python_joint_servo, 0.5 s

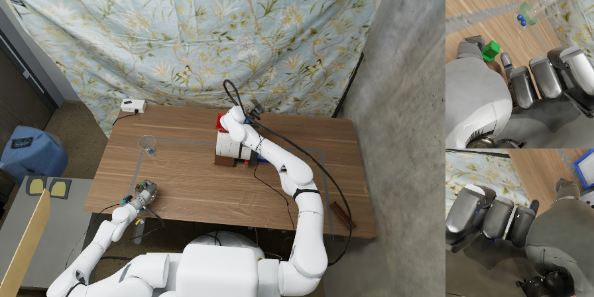R joints 26 -13 -84 -68 -63 -24 78, 719 -135 292, -6 -71 -71, -100 10 -1, 37, tips -39 -149 235, -35 -197 235, -9 -152 134, 12 -153 130, 32 -157 124. L joints 95 62 -6 -107 133 -2 15, 472 445 38, 79 56 -25, 55 -83 -12, 30, tips -54 149 227, -54 191 229, -23 155 127, -2 156 126, 18 164 119. Camera -106 5 1329, 54 2 -84, 6 -100 1
right.servo_j([0.447, -0.230, -1.468, -1.184, -1.093, -0.410, 1.365])
right.gripper.move(0.037)
right.move_thumb(-0.039, -0.149, 0.235)
right.move_index(-0.035, -0.197, 0.235)
right.move_middle(-0.009, -0.152, 0.134)
right.move_ring(0.012, -0.153, 0.130)
right.move_little(0.032, -0.157, 0.124)
left.servo_j([1.663, 1.085, -0.112, -1.866, 2.328, -0.031, 0.257])
left.gripper.move(0.030)
left.move_thumb(-0.054, 0.149, 0.227)
left.move_index(-0.054, 0.191, 0.229)
left.move_middle(-0.023, 0.155, 0.127)
left.move_ring(-0.002, 0.156, 0.126)
left.move_little(0.018, 0.164, 0.119)

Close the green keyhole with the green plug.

right.servo_j([0.481, -0.099, -1.585, -1.054, -1.091, -0.491, 1.368])
right.gripper.move(0.035)
left.servo_j([1.644, 1.082, -0.095, -1.852, 2.333, -0.027, 0.263])
left.gripper.move(0.029)
left.move_middle(-0.023, 0.155, 0.128)
